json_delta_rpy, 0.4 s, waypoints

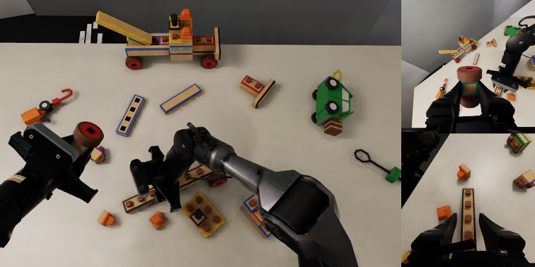R 243 114 48, -20 45 -87, 93 37 -3, 47. L 258 222 287, 77 -30 -57, -53 -79 -30, 31. Camera 9 5 865, 43 -1 -90, 0 -100 1

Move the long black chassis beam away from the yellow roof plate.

{"right": {"position": {"x": -2.0, "y": 3.8, "z": 2.3}, "rotation": {"roll": 0.7, "pitch": -0.4, "yaw": 0.4}, "grip": 0.46}, "left": {"position": {"x": 0.0, "y": 0.2, "z": 0.0}, "rotation": {"roll": 0.0, "pitch": -0.1, "yaw": 0.0}, "grip": 0.18}}
